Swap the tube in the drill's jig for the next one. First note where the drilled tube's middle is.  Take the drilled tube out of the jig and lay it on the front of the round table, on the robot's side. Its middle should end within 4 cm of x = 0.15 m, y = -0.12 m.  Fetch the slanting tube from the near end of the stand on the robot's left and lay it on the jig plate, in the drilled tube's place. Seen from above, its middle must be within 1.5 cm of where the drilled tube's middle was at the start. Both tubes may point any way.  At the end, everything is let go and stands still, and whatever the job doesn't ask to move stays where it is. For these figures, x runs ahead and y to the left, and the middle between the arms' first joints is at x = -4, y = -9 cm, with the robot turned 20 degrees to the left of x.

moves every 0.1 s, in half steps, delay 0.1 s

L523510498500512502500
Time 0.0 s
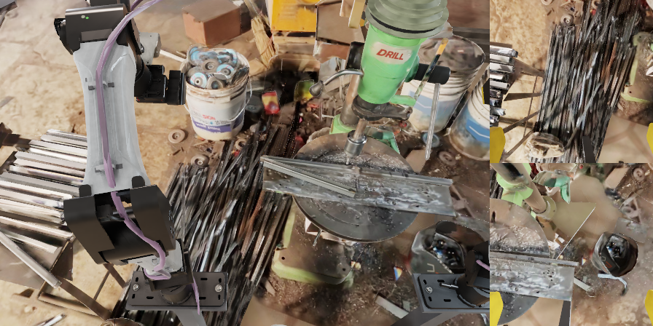C552 R634614379501588547600500499094 L456613378500587549600501499094

L548520493501524504500
L566528490503544509500
L572524491508558511500
L570516495514566512500
L573518499517572511500
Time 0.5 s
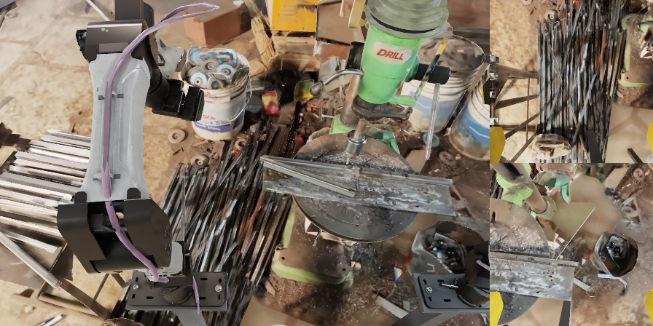C552 R634614379501588547600500499094 L467619375508589546596505473094

L577518500519576509500
L579518500519580509500
L581518501521580507500
L583516501521580505500
L583518499522580503500
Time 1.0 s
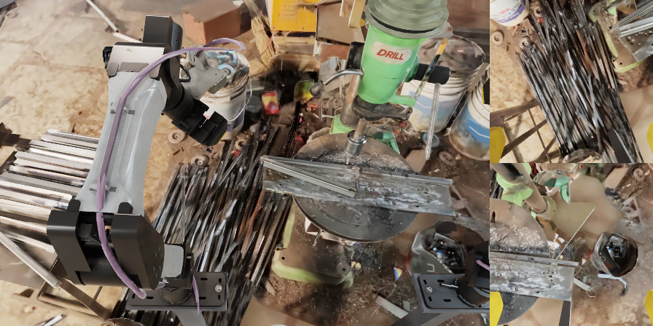C552 R634614379501588547600500499094 L480625373523587543576512436094

L585516497522580500500
L586516495523582498500
L586516495523582496500
L588516494523582494500
L588520494521582493500
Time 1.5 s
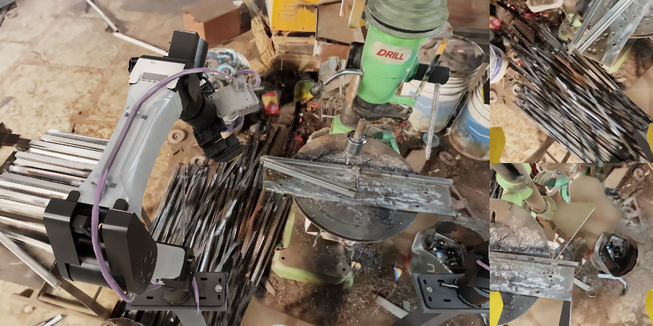C552 R634614379501588547600500499094 L496631372542584534533521408094

L588524494520582491500
L588524492520582489500
L589524490518580487500
L591524486516578486500
L579518488514560486500
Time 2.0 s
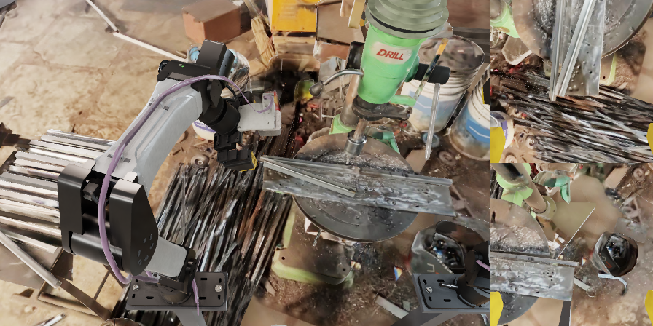C552 R634614379501588547600500499094 L510637371555581519492527404094

L567514488510542487500
L542504491506524489500
L527498494504514490500
L515498496499508492500
L513500494499506494500
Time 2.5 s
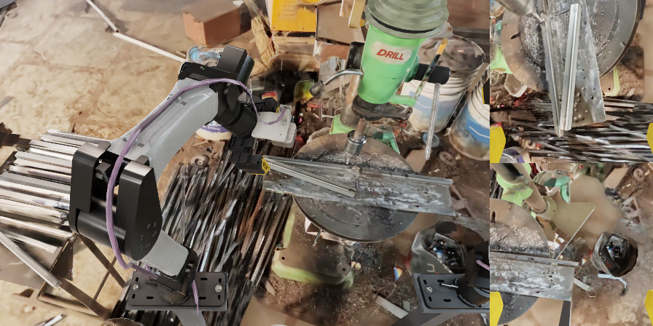C552 R634614379501588547600500499094 L518639370561579511474533410094

L511500492497506493500
L511500492497506493500
L509502491497506493500
L509502491497506493500
L509502491497506493500
L509500491495504493500
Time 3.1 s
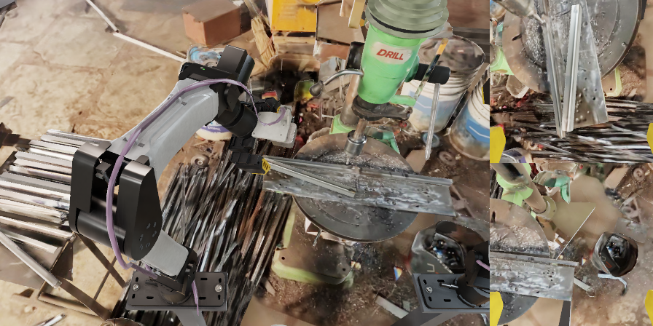C552 R634614379501588547600500499094 L518639370561578511473534410094

L509500491495504493500
L507500493497504495500
L507500495497504495500
L505500495
L505500495
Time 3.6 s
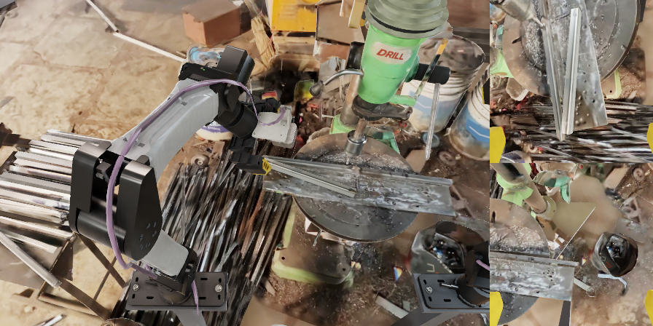C552 R634614379501588547600500499094 L519639370562578510473534410094

L505500495
L507500495
L505502495
L505502497
L503502496
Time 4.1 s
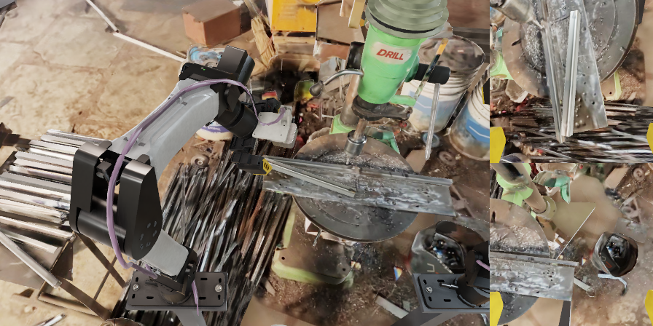C552 R634614379501588547600500499094 L519639370563577510472534410094

L503502496
L503502496
L503502496
L503502496
L503502496
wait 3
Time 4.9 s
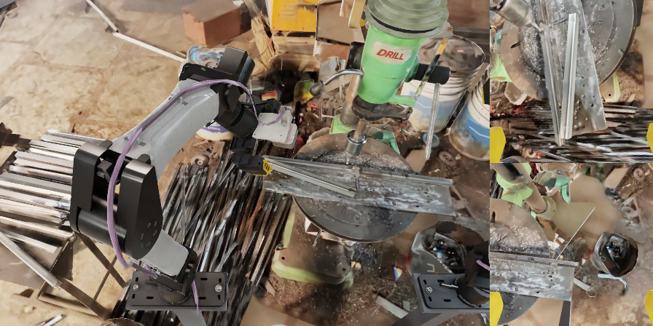C552 R634614379501588547600500499094 L520639369564577509472533410094

hold
L514522512495500505460
L526544524491502509460
L542574543481504515464
L549586559478504521484
L556586566478504525491
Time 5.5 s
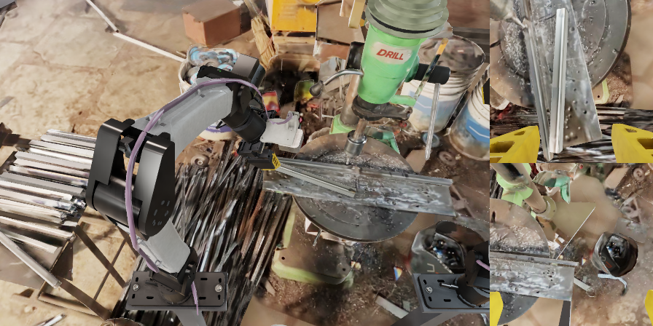C552 R634614379501588547600500499094 L525652373558581495466519408040

L558588566478504525500
L553584549478502523500
L543582533478502523500
L534570514485500518500
L528558502494498513500
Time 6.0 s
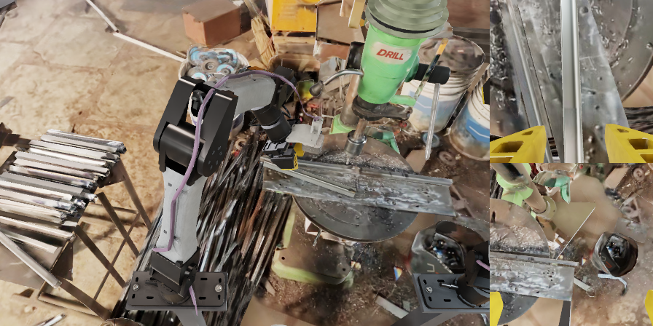C552 R634614379501588547600500499094 L538671382548585479460501408039

L521542495499496508500
L516536499501496506500
L508534501501496506500
L499534504501496508500
L495528503501496508500
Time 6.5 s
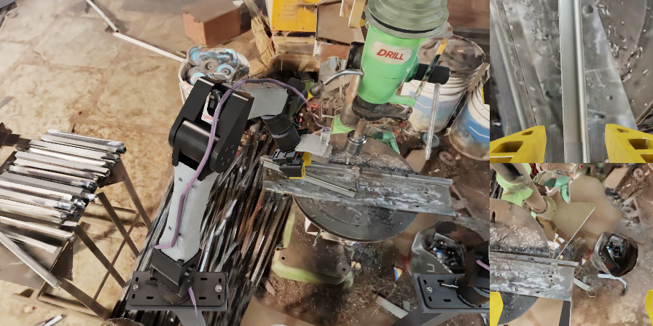C552 R634614379501588547600500499094 L541677381547586478460499409039

L493524503501496506500
L494522501499496506500
L494522499499496508500
L494518501499496508500
L494516501499496508500
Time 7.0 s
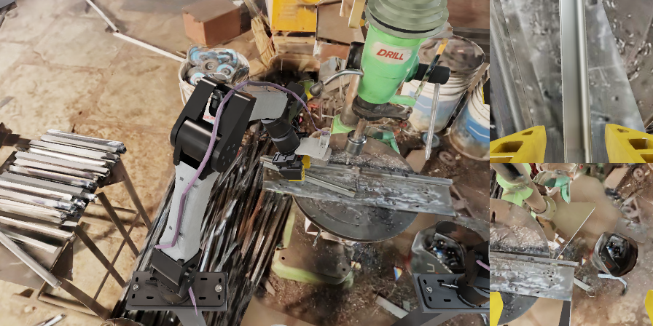C552 R634614379501588547600500499094 L541680381547586479460500408039

L492514499499498508500
L492514499499498508500
L492514499499498508500
L492512497499498508500
L492512497499498508500
L492512497499498508500
L492512499499498508500
L492512499499498508500
L492510497497498508500
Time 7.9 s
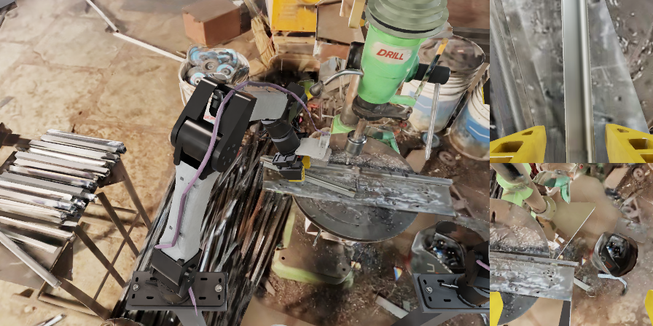C552 R634614379501588547600500499094 L541680381547586480460500408039

L492510497497498506500
L492508497497498506500
L494508499499498506500
L494508499497498506500
L494508497497498506500
L494506497497498506500
L494506499499498506500
L494506499499498506500
L494506499499498506500
L494504497499498506500
L494506497497498506500
L494504497
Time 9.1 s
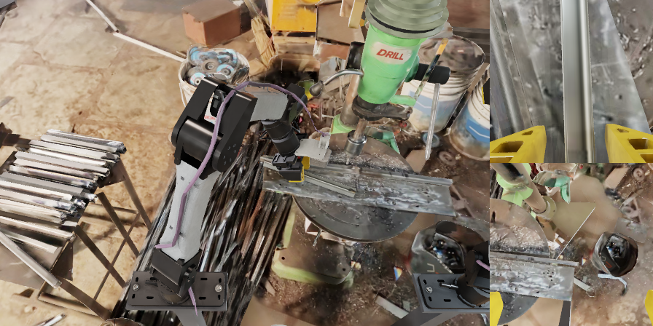C552 R634614379501588547600500499094 L541681381546586480461499408039

L496504499
L496504499
L496502501
L498502502
hold
L498502502500498502461
L498502502500498502461
L496502501500498502483
L496502499499498504483
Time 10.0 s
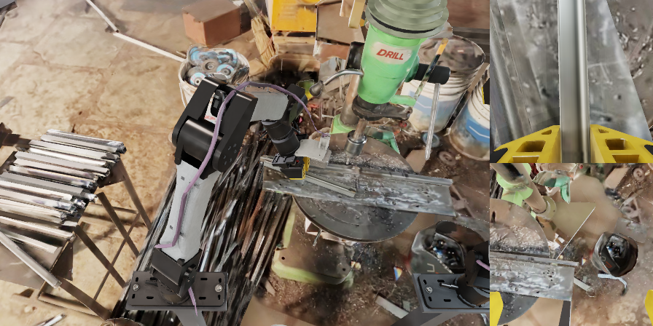C552 R634614379501588547600500499094 L541681381546586479461499408018

L496502499499498504483
L496502499
L496502499
L496502499
L496502499
hold
L497490495
L496478489
L496460477500494502490
L495440465502492502490
L506436436502482500490
L521434418503474496490
L547446408505464493490
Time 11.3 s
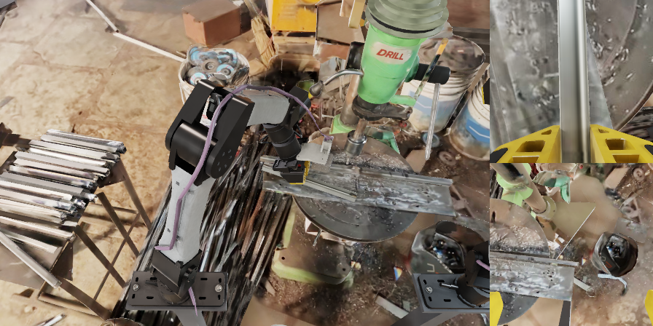C552 R634614379501588547600500499094 L540678370542588479467494406018

L571458412506456489490
L593468438508452487490
L604472460508450485490
L605478486511458483490
L600486496511468482490
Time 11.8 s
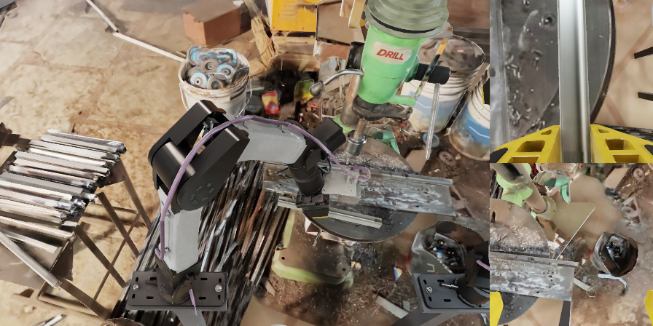C552 R634614379501588547600500499094 L553677350542590489486494401018

L580504505509478483490
L563520510506486487490
L548522518506490487490
L537516520508494485490
L525512518508496487490
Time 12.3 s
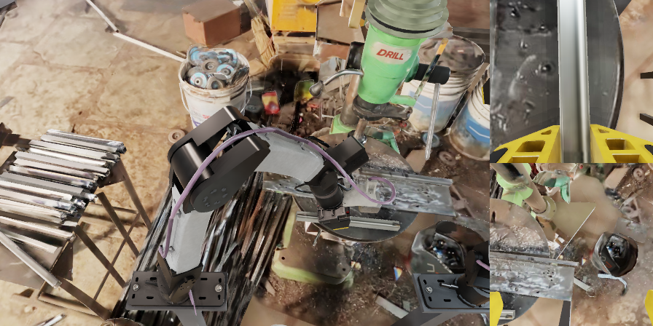C552 R634614379501588547600500499094 L562682349546589494495496400018

L518512513508498491490
L513508510505498493490
L511506510505498495490
L507504507
L507502507
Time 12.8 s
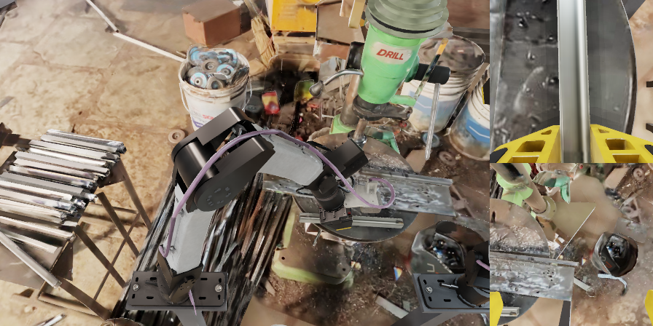C552 R634614379501588547600500499094 L563684350549587495495497400018

L505502507
L505502507
L505502507
L505502507
L505502507
L505502507
L503500505
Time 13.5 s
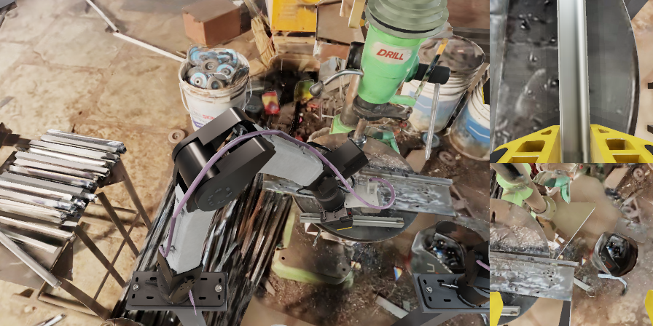C552 R634614379501588547600500499094 L564684350549587496496498400018

L501500504
hold
hold
L500500502502500500533
L500500502502500500533
L500498502500500500526
